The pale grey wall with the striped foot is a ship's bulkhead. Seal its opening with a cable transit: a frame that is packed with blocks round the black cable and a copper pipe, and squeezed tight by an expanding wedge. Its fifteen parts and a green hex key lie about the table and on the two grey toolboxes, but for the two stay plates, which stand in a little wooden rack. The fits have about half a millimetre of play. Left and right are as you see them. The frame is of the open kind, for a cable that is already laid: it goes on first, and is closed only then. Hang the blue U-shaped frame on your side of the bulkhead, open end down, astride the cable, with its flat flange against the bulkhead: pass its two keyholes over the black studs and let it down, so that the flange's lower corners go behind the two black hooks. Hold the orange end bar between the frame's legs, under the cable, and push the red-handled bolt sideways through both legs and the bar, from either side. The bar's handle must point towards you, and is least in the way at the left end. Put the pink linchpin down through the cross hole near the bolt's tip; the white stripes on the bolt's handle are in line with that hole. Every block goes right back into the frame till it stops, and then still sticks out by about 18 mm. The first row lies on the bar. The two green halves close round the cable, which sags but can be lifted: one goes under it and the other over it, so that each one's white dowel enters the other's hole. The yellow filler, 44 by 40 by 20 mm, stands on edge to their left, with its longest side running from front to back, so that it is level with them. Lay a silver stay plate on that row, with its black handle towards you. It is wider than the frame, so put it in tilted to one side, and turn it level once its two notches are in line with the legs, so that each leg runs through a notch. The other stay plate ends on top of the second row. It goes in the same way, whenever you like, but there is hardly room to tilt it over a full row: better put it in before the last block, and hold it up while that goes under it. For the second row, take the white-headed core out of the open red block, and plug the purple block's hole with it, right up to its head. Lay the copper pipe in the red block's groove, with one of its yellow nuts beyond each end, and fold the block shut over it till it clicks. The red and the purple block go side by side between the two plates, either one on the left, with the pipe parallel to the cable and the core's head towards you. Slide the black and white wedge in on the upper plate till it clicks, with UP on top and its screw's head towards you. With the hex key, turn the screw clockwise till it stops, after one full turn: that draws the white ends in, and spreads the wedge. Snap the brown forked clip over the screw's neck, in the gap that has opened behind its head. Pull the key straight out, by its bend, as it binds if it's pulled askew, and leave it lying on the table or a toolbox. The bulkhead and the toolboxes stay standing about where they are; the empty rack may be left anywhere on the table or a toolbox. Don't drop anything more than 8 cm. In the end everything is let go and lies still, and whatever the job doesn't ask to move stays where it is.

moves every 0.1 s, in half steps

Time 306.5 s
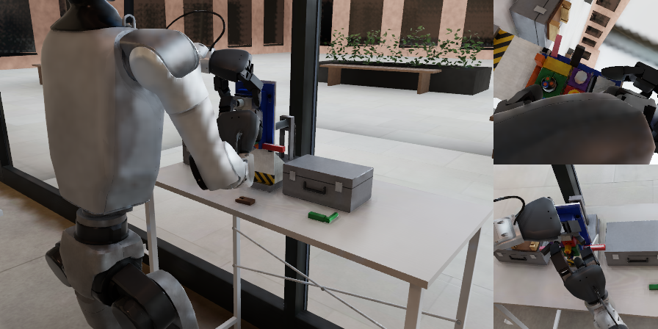C517 R496553488503511599463408511076e489555413 L498542494527592527584491447066e426519497

R480502475 L491460489
R475498474 L491462487
R478496484503494497500 L495474488
R484498485503496497500 L493480495
R486504483 L490482498
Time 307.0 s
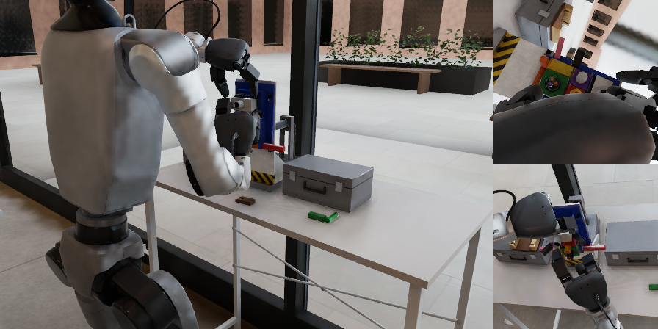C517 R495554484504512599463408512076e488556409 L496537492527592527585491447066e425517498

R486504481 L489480499
R487504482503496497500 L489482496
R489504481502494496500 L490482498
R487504482 L490484498
R488502486e485506486 L493488498
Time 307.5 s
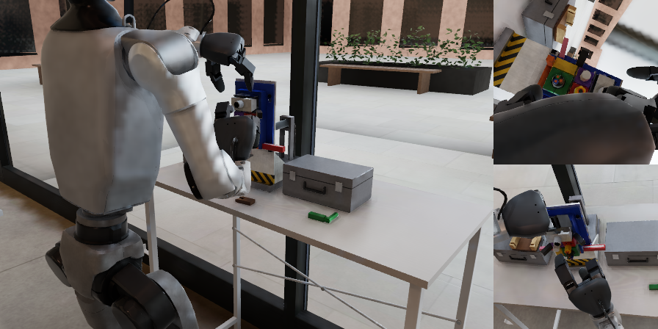C517 R495555481504512599462408512076e488556406 L494534492527592527585490447066e422515498

R488500492e483506493 L496492498
R493498495 L499494498
R492500497 L499496498
R489502496
R489502496 L502496499
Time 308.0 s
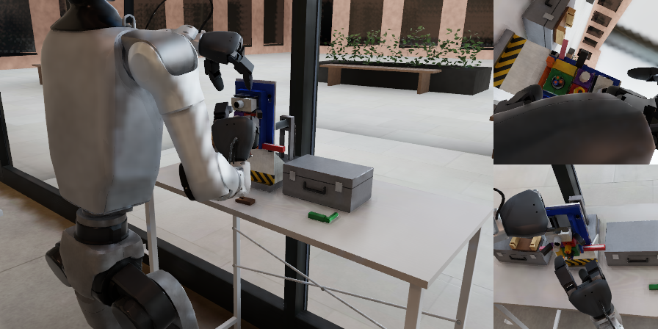C517 R494555480503511599462408512076e486557406 L494533492528592527584490447066e422515499

R492500497
R493498498
R494498500
hold
hold
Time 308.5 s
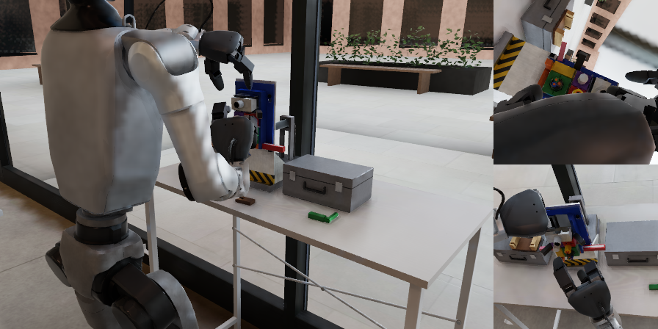C517 R493555480502511599461408511076e486557405 L494533492528592527584490447066e422515499

hold
hold
R519514491487510509460
R535526483475518517460
R560538472459530526460
R577544467450536531471
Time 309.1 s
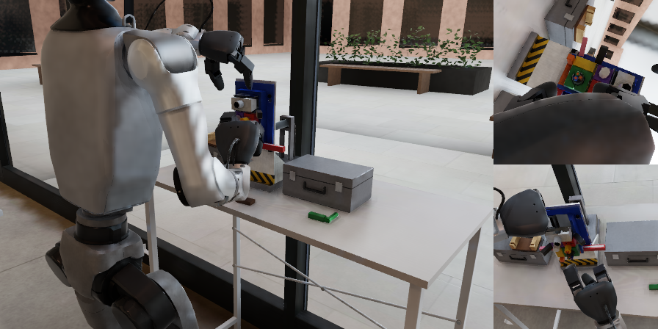C517 R499561476510530595473409532038e485557399 L494533492528592527584490447066e422515499

R585548463447538533483
R586548462445540535492
R585548460445540535500
R586548459442540534500
R585550458442540534500
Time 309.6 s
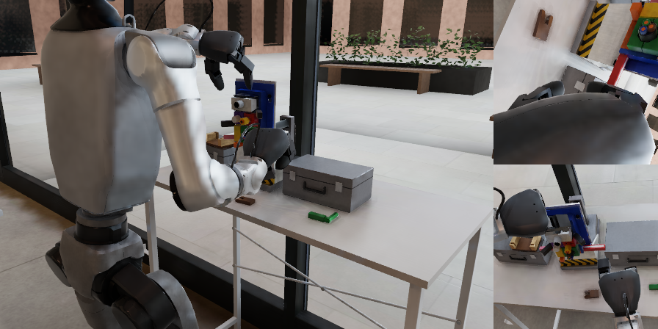C517 R514571469521567571504427568027e485555392 L494533492528592527584490447066e422515499

R585550455442542534500
R584548453444542536500
R585548452442542534500
R583550449442542534500
R582554445441542536500
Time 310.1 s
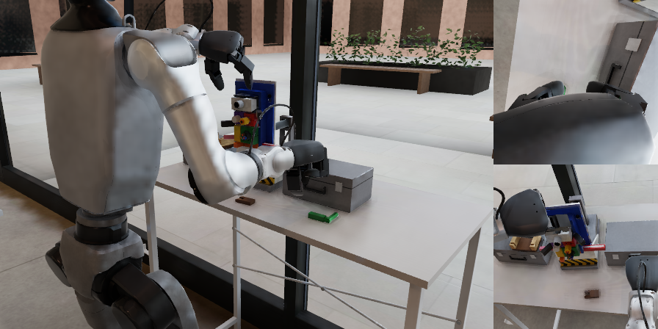C517 R532583460512596525543472586027e492553396 L494533492528592527584490447067e422515499

R572548448448538532500
R561540452454534527500
R539524466472522517500
R523512477485512508500
R511502488496506501500
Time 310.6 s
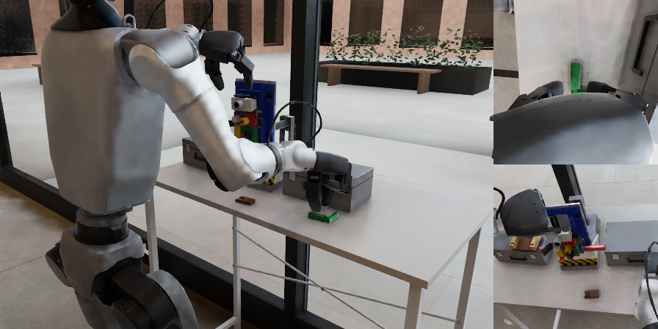C517 R540590454500600501558499581027e497551402 L494533492528592527584490447067e422515499

R509496495
R510494496
R510494496
R509496498
R507496499
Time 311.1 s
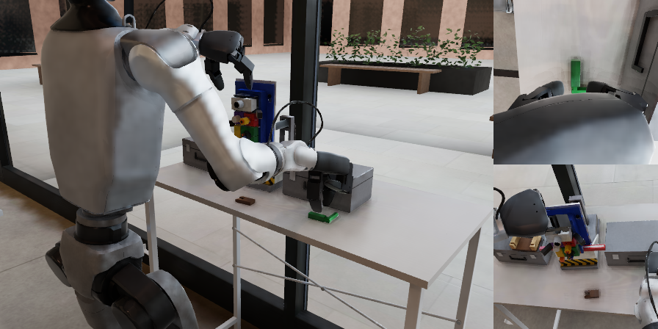C517 R540590454500600500559500581027e498550403 L494533492528592527584490447067e422515499

R504498499
hold
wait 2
R502506499
R502512499
R500516500
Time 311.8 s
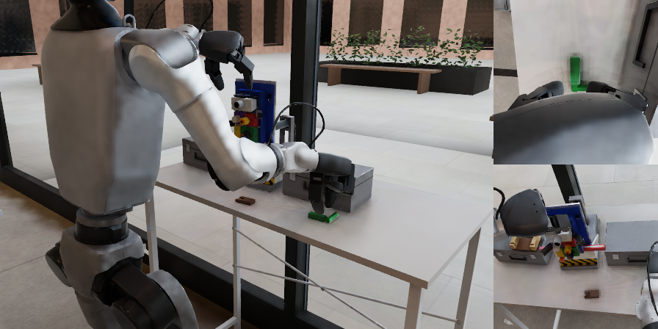C517 R541590453501600500560500580027e498550403 L494533492528592527584490447067e422515499

R497518503
R497514503
R495514504
R495516504
R494518505
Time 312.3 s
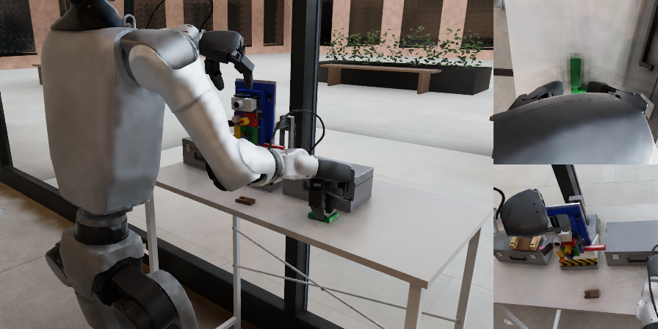C517 R541593453502600499560499580027e497551404 L494533492528592527584490447067e422515499

R495520504
R495516507
R494510505
R493508504
R494506502
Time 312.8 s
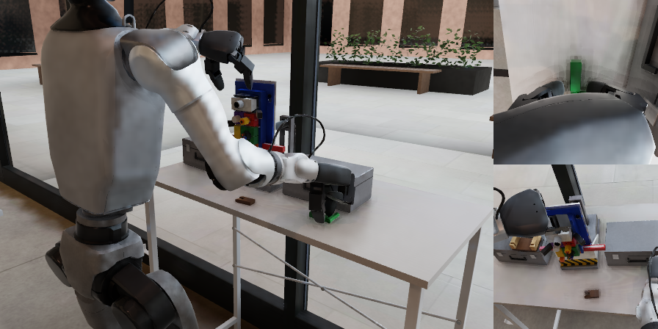C517 R542595453502600500560499580027e497551405 L494533492528592527584490447067e422515499

R494506502
R493504504
R494502502
R496502501
hold
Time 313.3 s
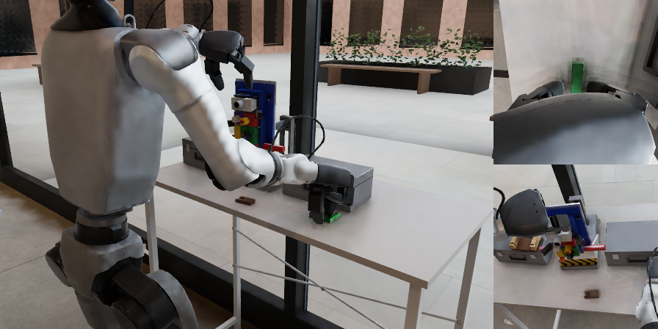C517 R541596453501600500560500580027e496551405 L494533492528592527584490447067e422515499

hold
R498502501498500501474
R498502501498500501474
R500502500500500500483
R502502499500500500491
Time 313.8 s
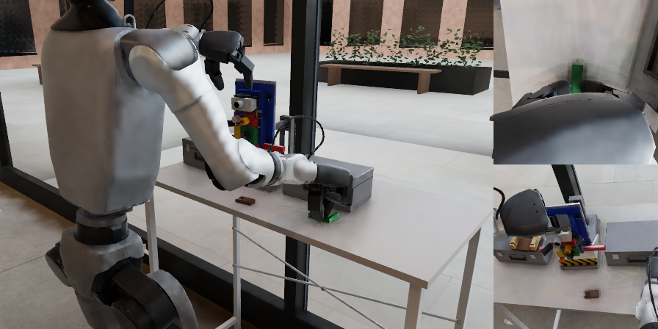C517 R541596453500600500560500580012e496551405 L494533492528592527584490447067e422515499

R502502499500500500491
R502502499500500500491
hold
hold
R496484495 L481512503501492486526
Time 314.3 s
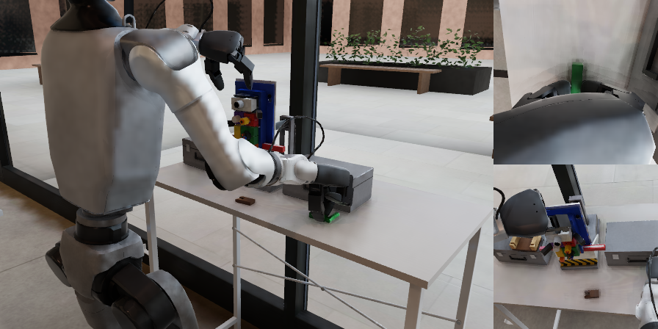C517 R541596453500600500559500581012e496551404 L493533492528592527584489448069e420516498

R492466494500500503491 L466522503502484472526
R467436508514496517491 L443532502505472454522
R446412529531494529491 L435530498508468440514
R423400546540492540491 L426528501512462434509
R413394552541492541491 L426520498515462429507
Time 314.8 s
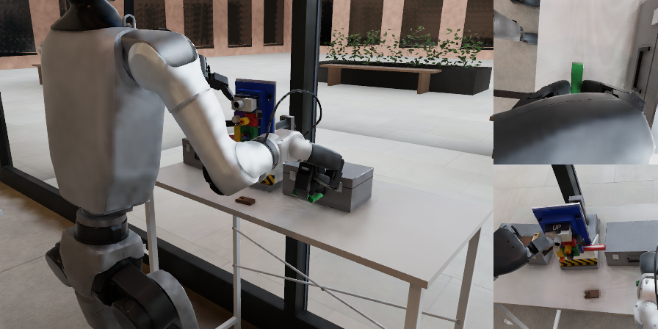C517 R530583457481597513557500582012e496551400 L479544494548580536587461470088e402529492

R409396550540494540491 L425518496516462430505
R406400550537494539491 L421522495516462433505
R405402549534496536491 L432518493514466443500
R405404549532498536491 L441518493513470454500
R403406547530500535491 L465510491509484474500
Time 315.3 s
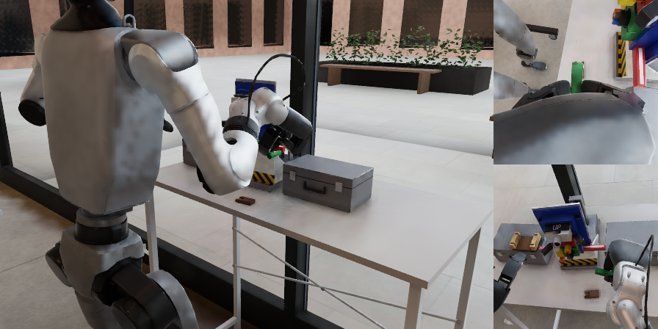C517 R509562468452581535555496584012e493553406 L465549495563551558569429488090e391541477

R403408547529500533491 L482506489505494490500
R403412547526502533491 L495504488
R403414547525502531491 L498506486
R418428543519504528491 L498508486
R429440538515506524491 L497508484
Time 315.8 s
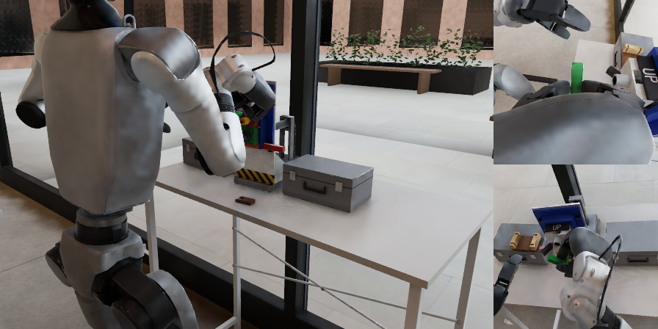C517 R490543479436559548556494583012e491551422 L464550495563549560568427488090e390542475

R460468521508506515491 L498506489
R482490510502504506491e479500518 L499502490
Re483508502 L500500494
hold
hold
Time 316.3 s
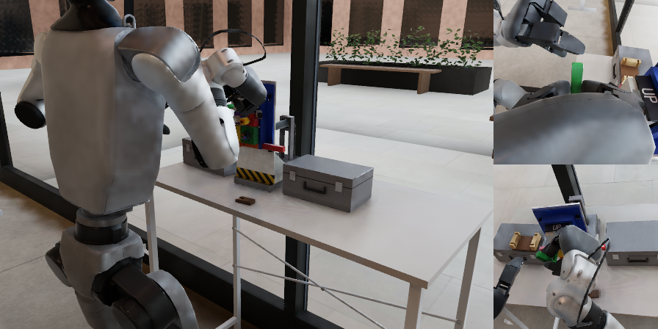C517 R486541481434555551558495581012e488550427 L464550493564549559568427487090e390542475

hold
hold
hold
hold
R503500503500498500491
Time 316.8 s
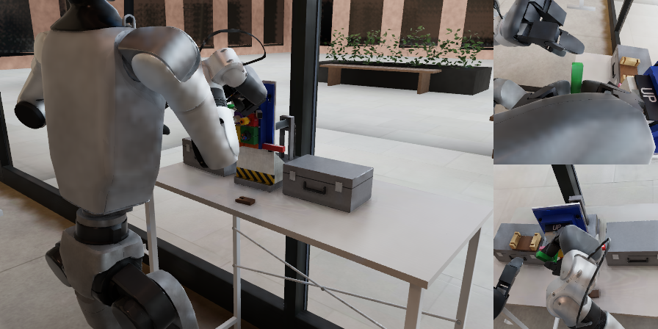C517 R486541481435556551558494581012e488550427 L464550493564549559568427488090e390542475

R505500506500498503491
R508500509
R509498511501496504491
R506498510e488502505
R504496507e487502506
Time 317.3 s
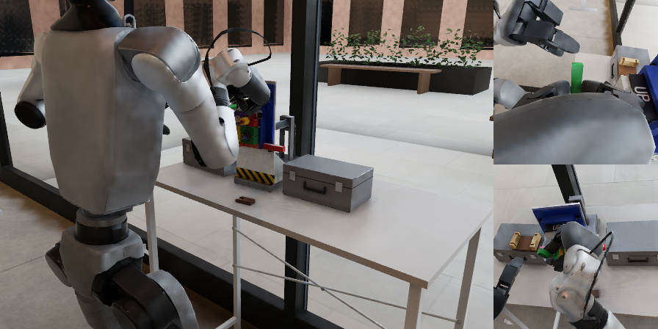C517 R488541483432555550557495582012e488550427 L464550493564549559568427488090e390542475

R505498509
R509500511
R506500510
R506498510
R509496513
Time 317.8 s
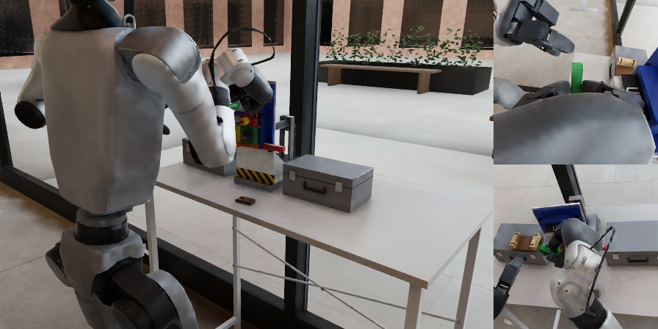C517 R489541484432555549557496582012e487550428 L464550493564549559568427488090e390542475

R508498512
R508498512
R508498512
R506498510
R504498507
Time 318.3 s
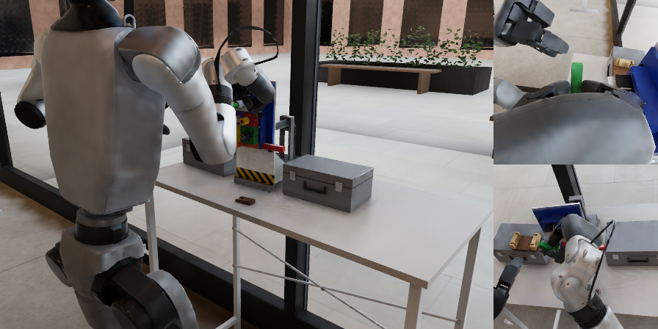C517 R490541486432554549556496583012e487549429 L464550493564549559568427488090e390542475

R500500500
R500500500500500500491
R499498498
hold
hold
hold
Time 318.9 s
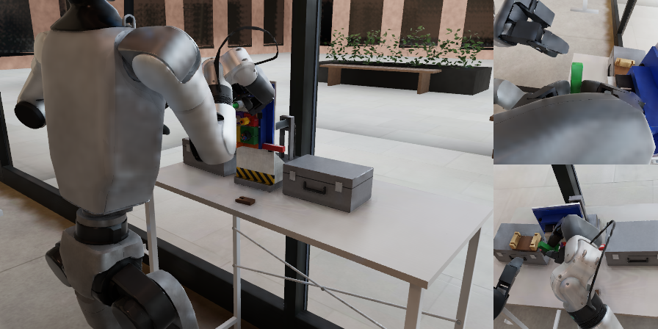C517 R490541486431554548556497583012e487549430 L464550493564549559568427488090e390542475

hold
R498498501500500500517 L500500500500500500496
R500498500500500500517
R500498500500500500514
R500500500500500500509
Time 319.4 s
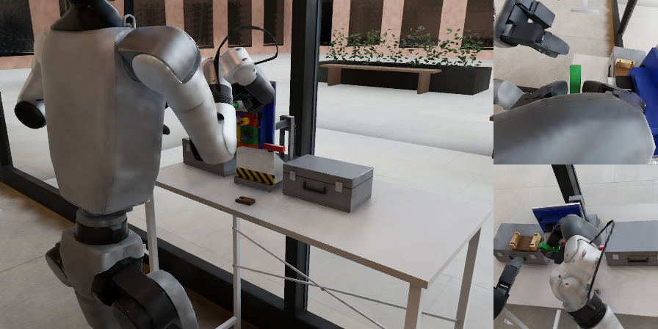C517 R490540486431554548556497583017e487549430 L464550493564549559568427488090e390542475

R500500500502500499507
R500500500502500499506
R500500500500500500506
R500500500500498500505
R508490493500498500505 L516500488
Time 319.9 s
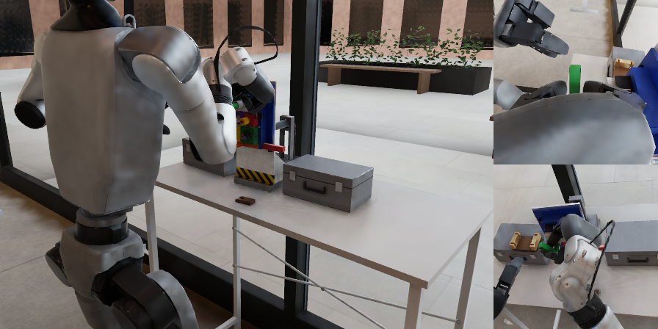C517 R490540486432554548556496583020e488549429 L464550493564550559568427488089e391543475

R518482487500498500505 L533500480
R529494469498504494505 L544498472
R536514456495510488505 L544502472
R535552443489514478505 L528502481
R534576439485516471505 L512502492
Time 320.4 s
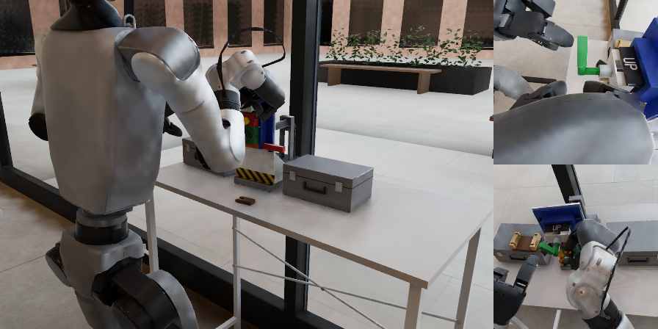C517 R497545477439563549560497580020e490551422 L472550488564549559567427488089e397548473

R527598452478510463505
R526602469476506460505
R520612493471498461500
R518622505467494462500
R514626517464490462500 Le505494512
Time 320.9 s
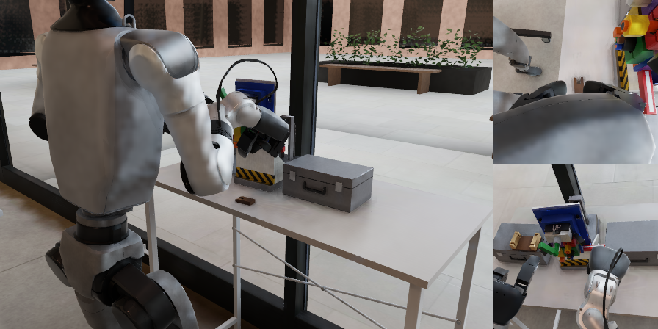C517 R502567473460584537561495579020e486556411 L472550488564549559568427488089e398548473

R511628519463488463500 Le505494512
R509612516468488469500
R508596515472490474500
R505556506484494485500
R501528502492498494500
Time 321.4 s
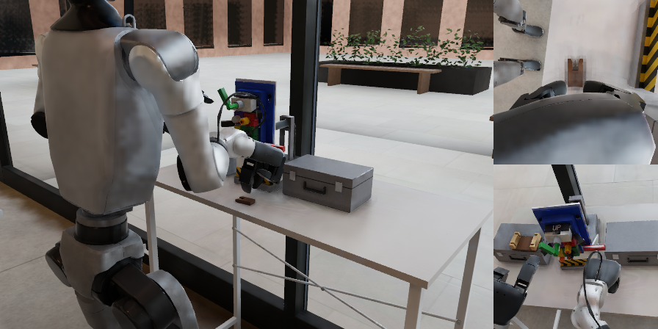C517 R504588476478596515554500584020e483556415 L472550488564549559568427487089e398548475

R500506500
R502504499
hold
hold
hold
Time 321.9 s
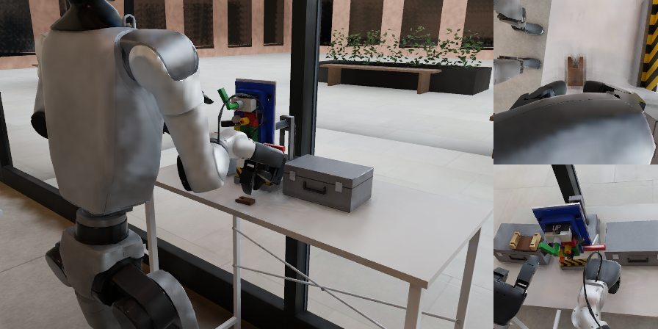C517 R504589476479597514554500584020e484556415 L472550488564549559568428488089e398548475

L511498512499500498507
L520498523499502498507
L520496523
L513494518
L514484507506502498500
